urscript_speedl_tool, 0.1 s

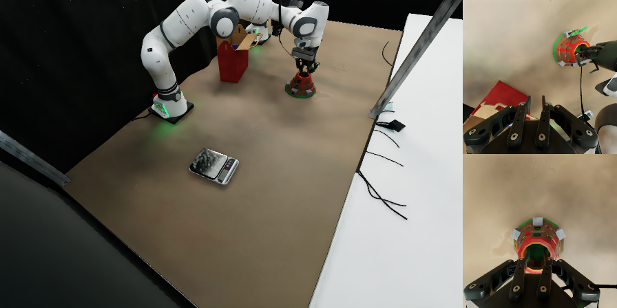R 395 674 1085, 0 100 -1, -75 0 66, 37. L 227 501 1253, -22 94 -27, 40 -17 -90, 31. Camera 771, -5 80 60, 100 6 0

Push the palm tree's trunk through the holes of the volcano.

speedl(in_tool([0.000, 0.000, 0.000, 0.00, 0.00, 0.00]), a=5) # right
rq_move(36) # right
speedl(in_tool([0.099, 0.066, 0.075, -0.10, -0.13, -0.45]), a=5) # left
rq_move(169) # left
